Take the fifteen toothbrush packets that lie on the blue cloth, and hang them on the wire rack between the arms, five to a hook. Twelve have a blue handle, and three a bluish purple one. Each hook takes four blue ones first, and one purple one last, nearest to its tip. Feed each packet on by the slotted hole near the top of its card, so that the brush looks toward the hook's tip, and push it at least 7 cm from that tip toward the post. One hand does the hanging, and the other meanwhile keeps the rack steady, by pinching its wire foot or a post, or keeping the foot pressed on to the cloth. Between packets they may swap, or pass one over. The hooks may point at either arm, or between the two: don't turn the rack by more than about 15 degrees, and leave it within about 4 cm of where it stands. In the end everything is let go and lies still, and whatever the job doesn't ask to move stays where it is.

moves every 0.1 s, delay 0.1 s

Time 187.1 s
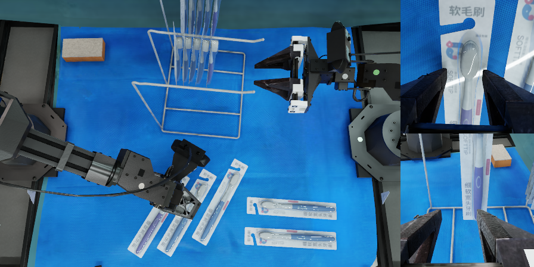C576 R527645313404526509509502600033 L481689257500600502585501448033

R503530450496499469500 L494434526508513481500
R503526450496499468500 L487439538512518477500
R507523445496499467500 L484448544515522473500
R510523442496498465500 L484456546516523472500
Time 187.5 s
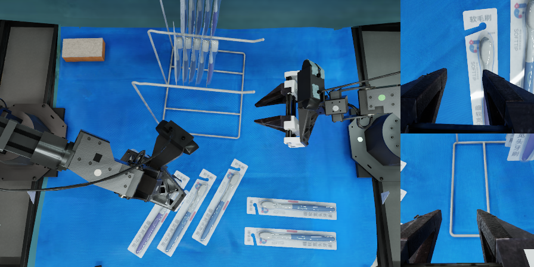C576 R530657295422562506509502600033 L478669269525596511573489433033

R512522440496498464500 L484464545517523472494
R513520440497499463500 L485470545516523472494
R514517438498499463500 L486478543516523471500
R515515437498499463500 L487483542515522471500
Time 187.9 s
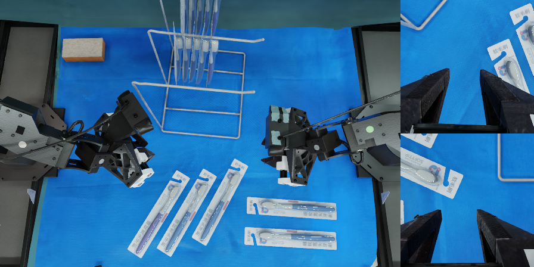C576 R536666274458591502509502600033 L472659285560578516547482413028

R519517438499499465500 L487489538513521472500
R521520439499498466500 L487491535512520473500
R516527456500498477500 L486491529511518476500
R509532474500499487500 L486490524510517479500
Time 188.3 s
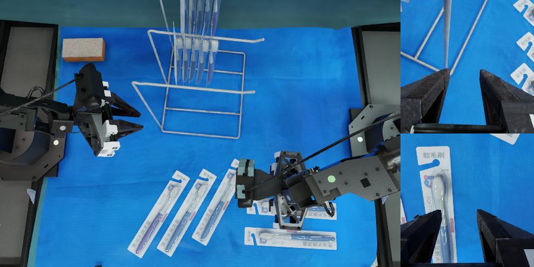C576 R543674254498600501507499600033 L467654299585551509520484403028

R502525490500500496500 L487487516509517483500
R499517496 L488487512509518485500
R499507498 L489485506508520488500
R502503500 L490483504507521490500
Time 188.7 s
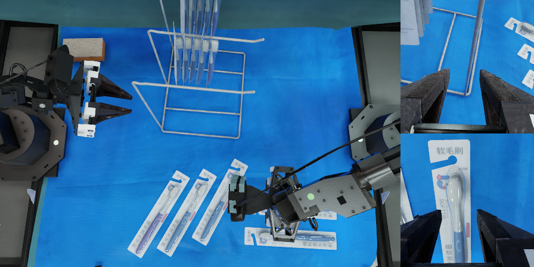C576 R543682252501600501508499600033 L463649304595532495497493400028

R503500500 L492486502505520493500
R503500500 L495484502504519494500
R502499500 L502489500502514496500
R502499500 L509493500501508497500
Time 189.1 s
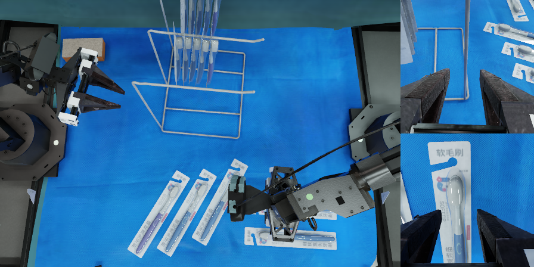C576 R543682252501600501508499600033 L459645304593526476476497403028

R502499500 L509495500501504498500
L507495500501502498500
L505495501
L504495502
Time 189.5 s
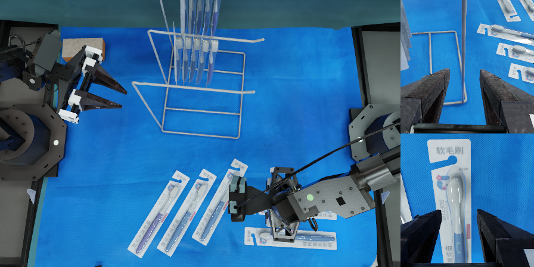C576 R544682252502600501508499600033 L461645304593526473473498404028

L504495501
L504495501
L503496500
L502498501
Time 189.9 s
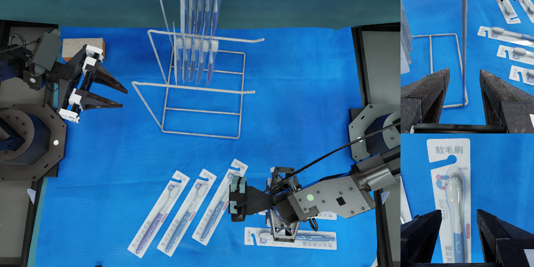C576 R544682252502600501508499600033 L461644304593525473472499404028

hold
hold
hold
hold
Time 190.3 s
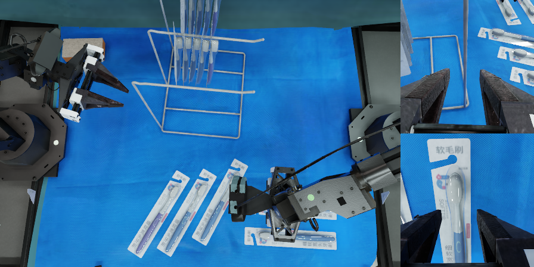C576 R544682252502600501508499600033 L462644304593525473472499404028

R505507498 L505500498
R512514497 L510502497
R511519496 L515503496
R507520498 L517504496
R503518500500500500496 L518504496
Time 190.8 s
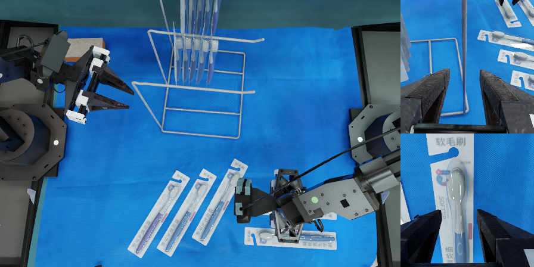C576 R547686251500600501507499600033 L466645303593525473472499404028

R501515501 L518505496
R500511501500500499493 L516505497
R501510501500500498495 L513504497
R501510501 L510503498
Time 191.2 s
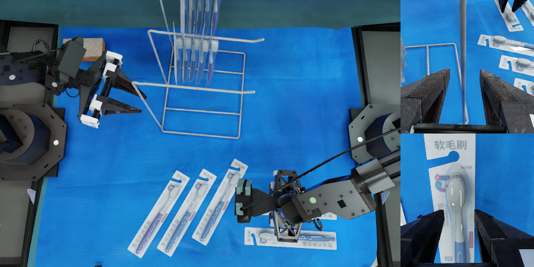C576 R547689251500600500507500600026 L472646301593525473472499404028

R501510501 L508503499
R501509502 L506501500
R501507502 L503501499
R501505502
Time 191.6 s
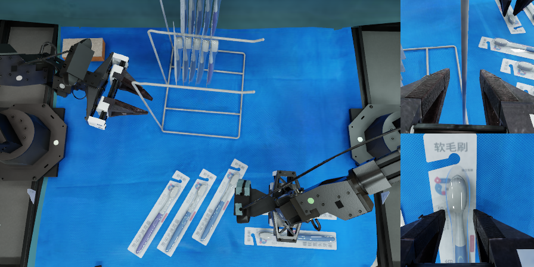C576 R547690251500600500507500600026 L474647301593525473472499404028

R501505502
R501504502501500499482
R500502501501500499482
R501502501500500499490
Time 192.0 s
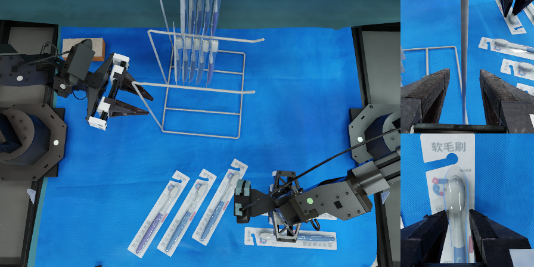C576 R547691251501600500507500600018 L474647301593525473473499404028

R499501501500501500490
R500501501500500500490
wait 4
R500494501 L501500500500500500495
R500487501 L501500500500500500495
R497466504499500504490 L500500500500500500493
R492446507497500509490 L500500501499499500495
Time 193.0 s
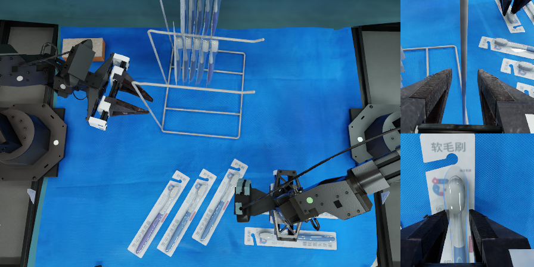C576 R548688252502600501507498600018 L474647301593525473472499404021

R486437518494499521490 L500500501499499500494
R482437529492498530490
R484444536492498536490 L500500500500500501495
R486450538492499538490
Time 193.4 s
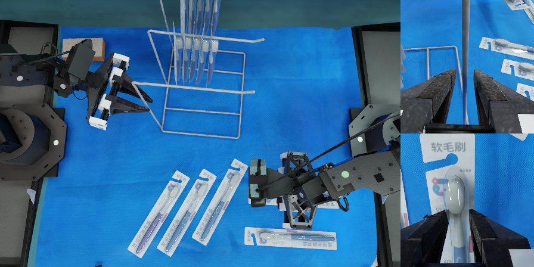C576 R543669261473596493504509600018 L474647301593525474473499404015

R487453538494500538490 L500500500500500500495
R488455539496501538490
R491458538499502538490
R493461537501503538490
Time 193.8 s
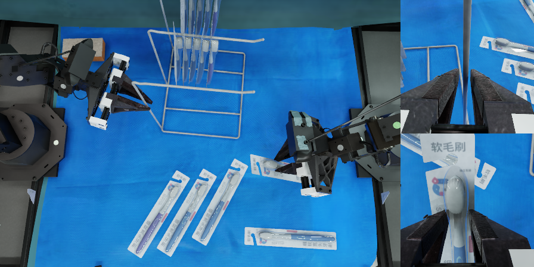C576 R539654275434574488499515599018 L474647301593525474473498404010

R494462535503504538490
R494462534504506538490
R496459533505508537490 L500500499500500500490
R497456533507508536490 L499500500500500500490
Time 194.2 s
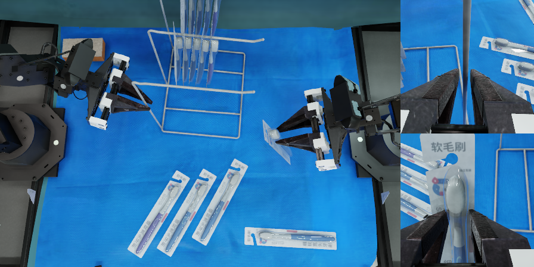C576 R536642287408538496499509600018 L474647301593525474473498404002

R493457530507509532490
R488458527507509528490
R479472516504506518490
R472483508501503509490
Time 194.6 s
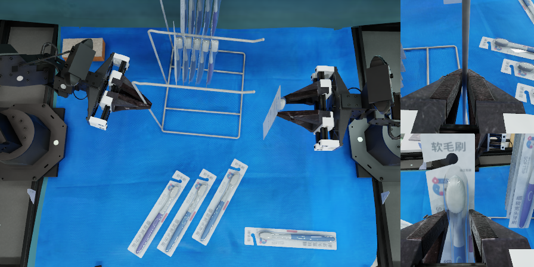C576 R533630296400506507507502600018 L474647301593525474473498404002

R474488503500501505490
R480488501500501504490
R488489501500500503490
R493490499
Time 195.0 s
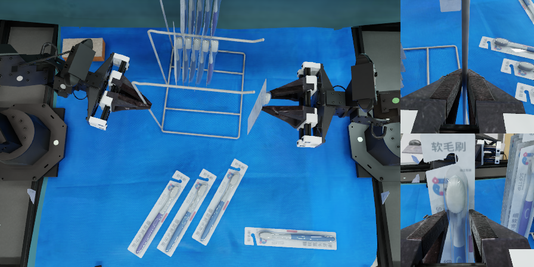C576 R526629297400504509509501600018 L474647301593525473473499404002

R495491499
R496491500
R496491500
R496491500
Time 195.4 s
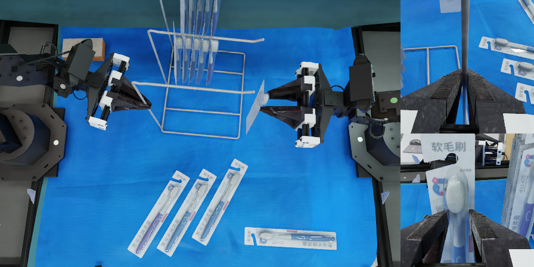C576 R526629297400504508508501600018 L474647301593525473473499404002

R497493500
R499496500
R499497500
hold
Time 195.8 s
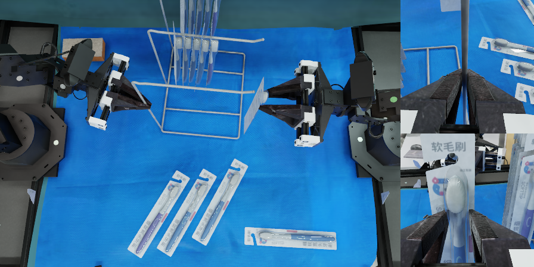C576 R525627297400503508508501600018 L474647301593525473473499404002

hold
hold
hold
R497502500
R493503500
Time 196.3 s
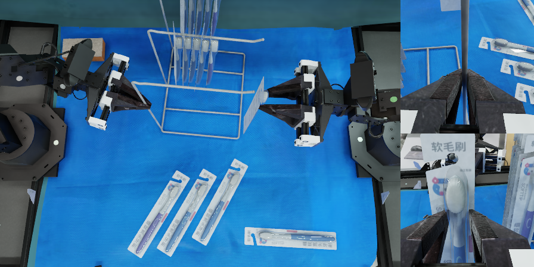C576 R525627297400502508508501600018 L474647301593525473473499404002

R491503500
R491503500
R493502500
R494502500
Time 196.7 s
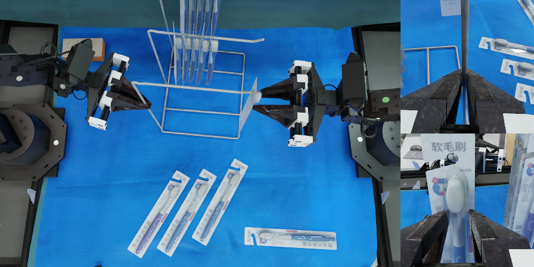C576 R522628297400502508508501600018 L474647301593525473473499404002

R496501499
R498500499
hold
hold
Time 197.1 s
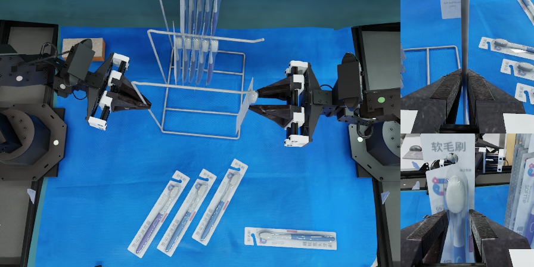C576 R521628298400502508508502600018 L474647301593525473473499404002

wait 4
R499502500
R499504500
R497504500
R496504500
R493506501
R491507501
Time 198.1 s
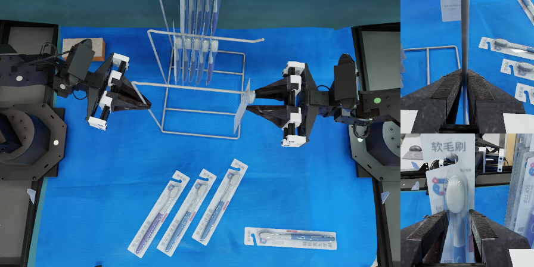C576 R519629298400502508508501600018 L474647301593525473473499404002

R489505501
R489503502
R482501503
R475502504
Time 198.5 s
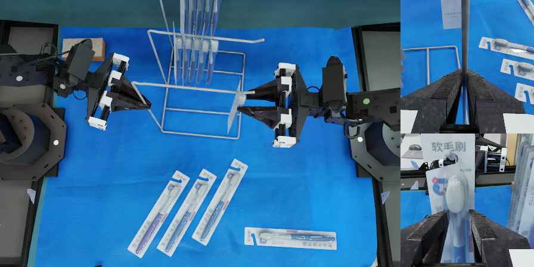C576 R515631298400502508508501600018 L474647301593525473473499404002

R469502505
R466502506
R467502506
R470502506
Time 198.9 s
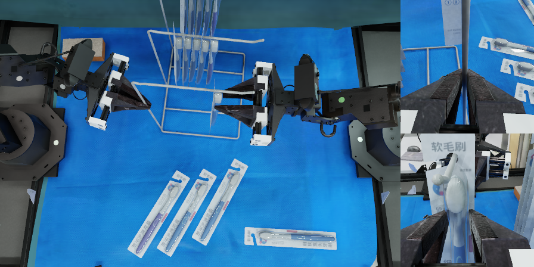C576 R503632299400502508508501600018 L474647301593525473473499404002

R477502505
R483501504
R491500503
R497500502
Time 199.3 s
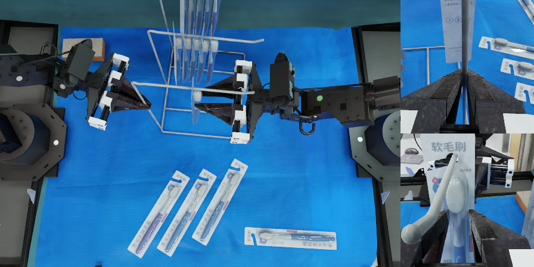C576 R496632300400502508508501600018 L474647301593525473473499404002

R500500502
R501500502
R501500502
R501500502
hold
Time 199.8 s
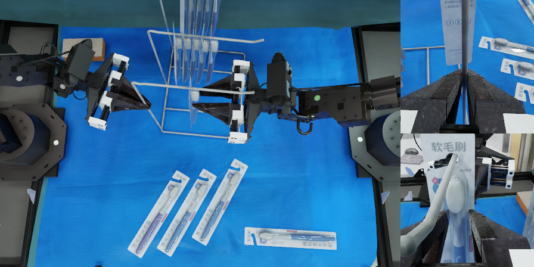C576 R495632300400502508508501600018 L474647301593525473473499404002

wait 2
R501500502
hold
R501500501500501500516
R501500501500501500516
R509500500500500500512
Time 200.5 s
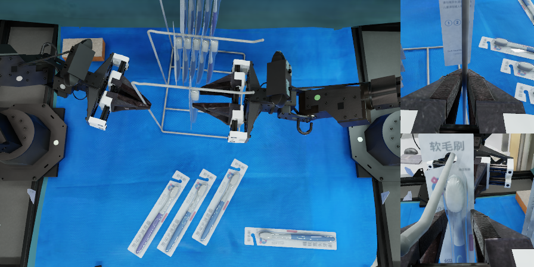C576 R495632301400503509509502600031 L474647301593525473473499404002

R516500497
R536504491500499499500
R551506487500498498500
R551518473497494489500
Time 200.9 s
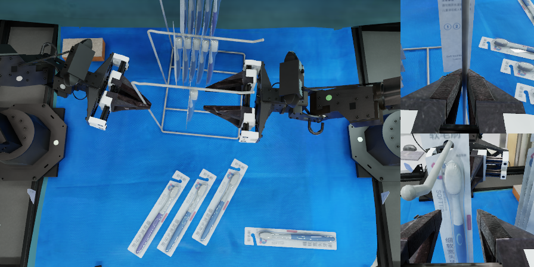C576 R506633300400504509509502600032 L474647301593525473473498404002

R545529459494489480500
R530537449493487471500
R518538448494487466500
R514535448496489463500
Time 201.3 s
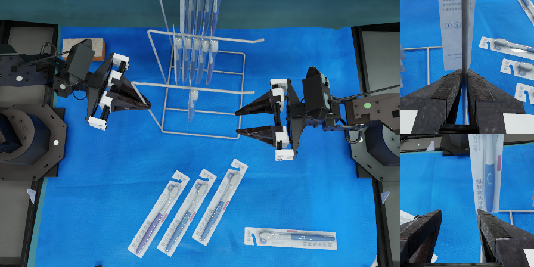C576 R518645286406535495499510600032 L474647301593525473473498404002

R513527450498490464500
R516525446498493464500
R518527443500494463500
R521528440503495463500
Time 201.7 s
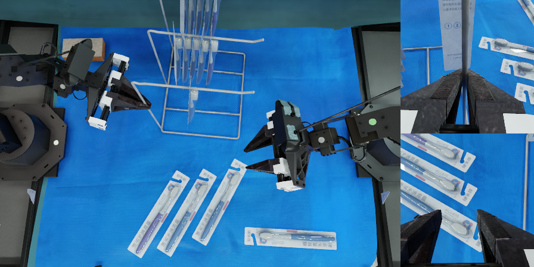C576 R524655269432572487497515599032 L474647301593525473473498404002

R523526439504497463500
R526525438506499463500
R527524437508500463500
R528528439508501466500
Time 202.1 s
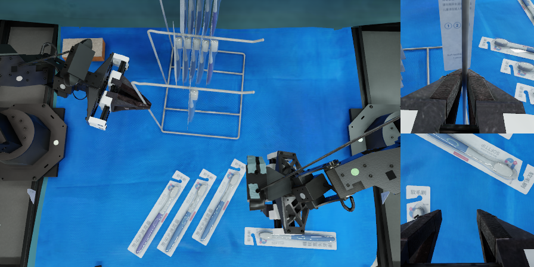C576 R533664249472596493504509600032 L474647301593525473473498404002

R529532442508501468500
R521537460506500479500
R513539476504499489500
R505530489501499496500
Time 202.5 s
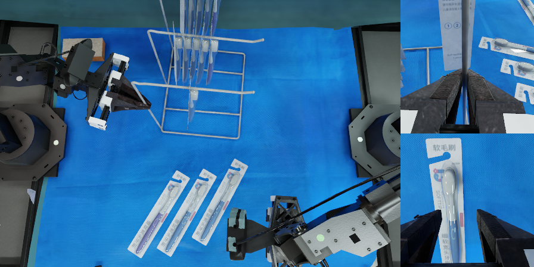C576 R541677235501600502507498600032 L474647301593525473473498404002

R502521493
R503511496
R504507498
R505504498
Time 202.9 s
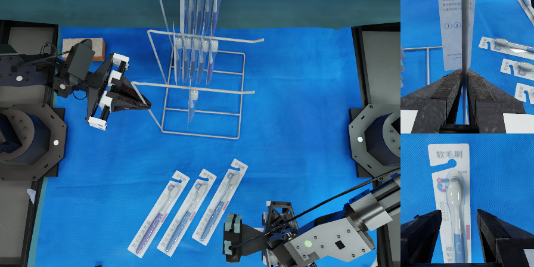C576 R540681234501600501507499600032 L474647301593525473473498404002

R505503499
R505502499
R505502499
R504502498
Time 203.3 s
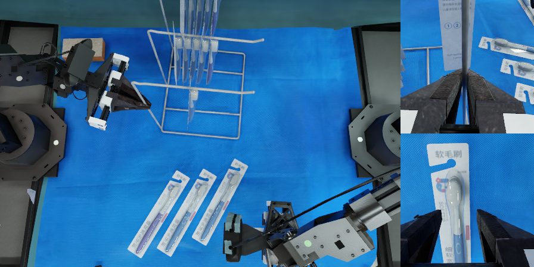C576 R541682234501600501507499600032 L474647301593525473473498404002

R503501497
R502500498
hold
hold
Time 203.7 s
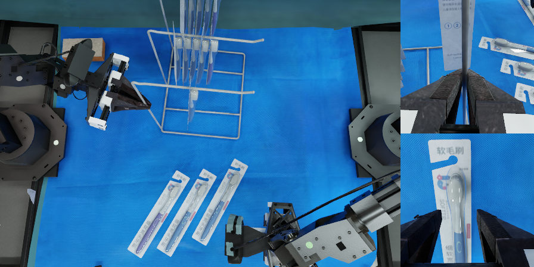C576 R541682234501600501506499600032 L474647301593525473473499404002

hold
R506508499
R513514498499499500500
R512519497
R507521498
R503516499500501500496
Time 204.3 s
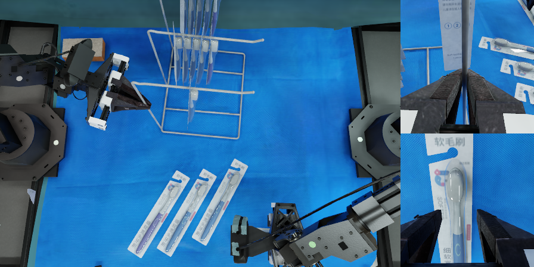C576 R545687233502600500505499600032 L474647301593525473473499404002

R501512500
R500507500500501500493
R500505499500501500495
R500505499
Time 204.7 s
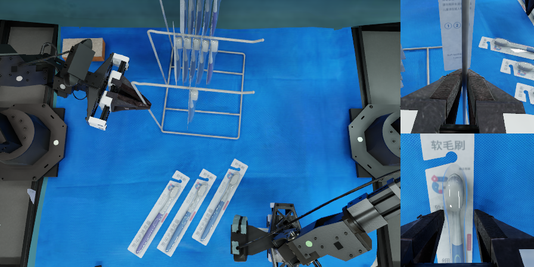C576 R545690233501600500505499600026 L474647301593525473473499404002

R500506500
R501504500
R500503500
R501503500
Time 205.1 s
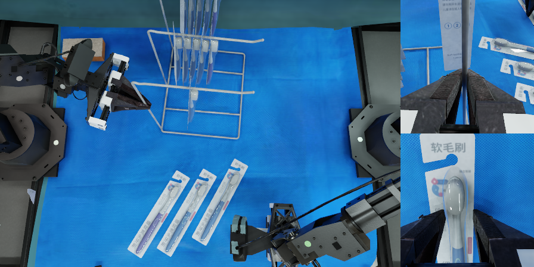C576 R545691233501600500505500600026 L474647301593525473473499404002

R501502501
R501502500500500499482
R501501500500500499482
R501501501500501499489
R500501501500501499490
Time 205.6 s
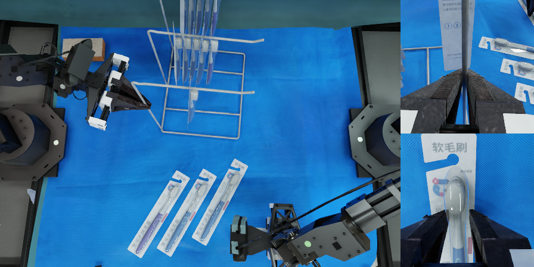C576 R545691233501600500505500600019 L474647301593525473473499404002

R500502501500501499490
hold
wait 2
R500493501
R500486501
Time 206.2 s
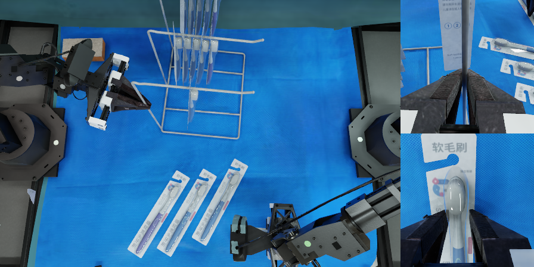C576 R545691233502600500506500600019 L474647301593525473473499404002

R496465507498500504490
R489446512496500510490
R483439529492499520490
R482444546489499527490
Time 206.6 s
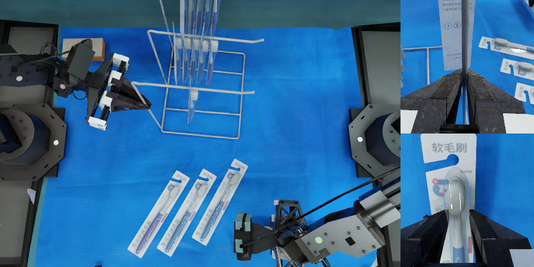C576 R544678237494600497504504600019 L474647301593525473473499404002

R481449556488500534490
R482451559489500537490
R486454558492501538490
R489455557495502539490
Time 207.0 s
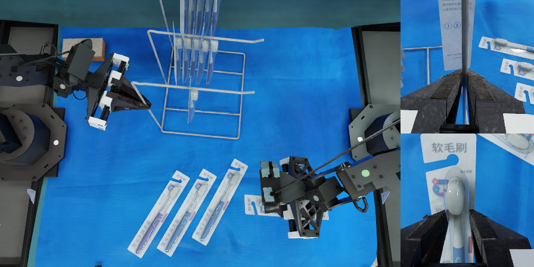C576 R538662257455588483499519598019 L474647301593525473473499404002

R492459554499503539490
R494461553501505539490
R495462551504506538490
R496462549506508537490
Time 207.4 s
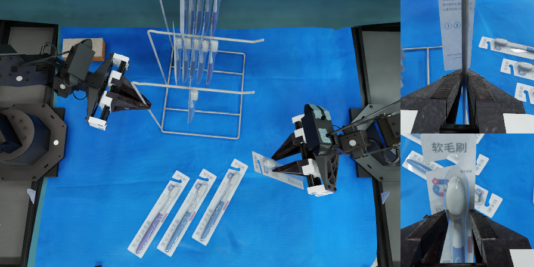C576 R536649275419557486495517598019 L474647301593525473473499404002

R498460547508510536490
R500458545509511536490
R496458542508513532490
R491459539508513529490
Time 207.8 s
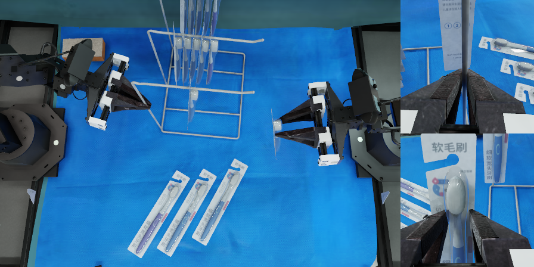C576 R535634290402519500501506600018 L474647301593525473473499404002

R481472526506509518490
R472484514503505509490
R473490506501502504490
R479490503501501503490
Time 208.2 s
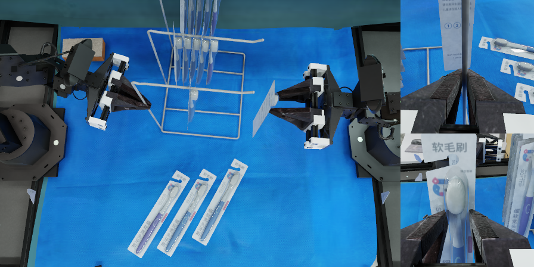C576 R528629297400504508508502600018 L474647301593525473473499404002

R487492502
R492492502
R495492501
R495492501
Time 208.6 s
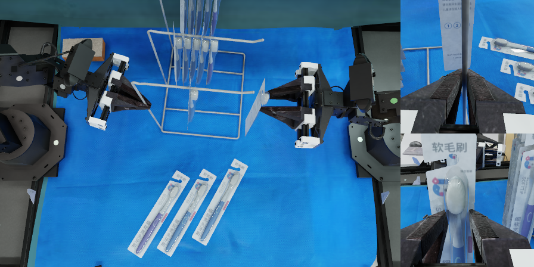C576 R526628297400504509509502600018 L474647301593525473473499404002

R496493501
R496493501
R497495501
R498497501
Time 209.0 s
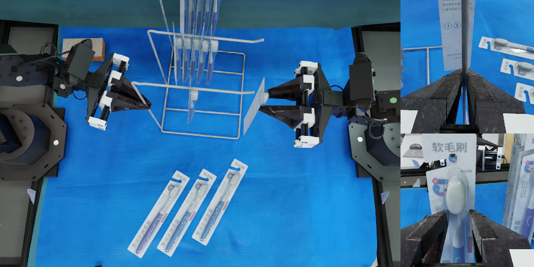C576 R525627297400503509509502600018 L474647301593525473473499404002

R499498501
hold
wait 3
R497501500
R493503499
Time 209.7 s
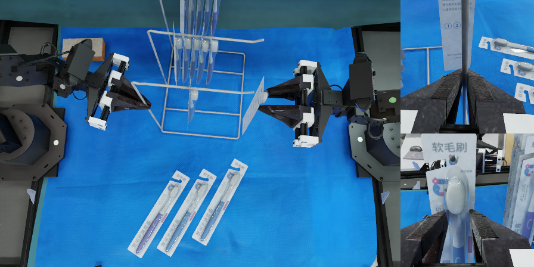C576 R524627297400502509509501600018 L474647301593525473473499404002

R492504500
R491503500
R493503499
R494502499
